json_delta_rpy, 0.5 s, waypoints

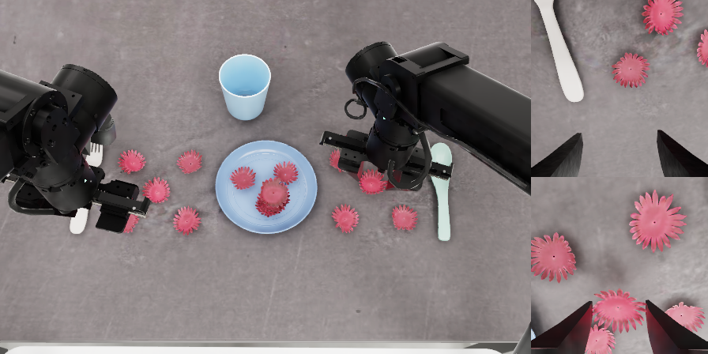R 309 -165 38, -3 -1 -100, -31 -95 2, 38. L 229 211 94, -1 0 -100, -25 -97 0, 54. Camera -5 6 730, 42 -2 -91, 0 -100 2

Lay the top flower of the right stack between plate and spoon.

{"right": {"position": {"x": 1.7, "y": -3.1, "z": -16.7}, "rotation": {"roll": 0.1, "pitch": -0.5, "yaw": 0.5}, "grip": 0.36}, "left": {"position": {"x": -0.3, "y": 0.3, "z": -0.1}, "rotation": {"roll": 0.1, "pitch": 0.1, "yaw": 0.1}}}
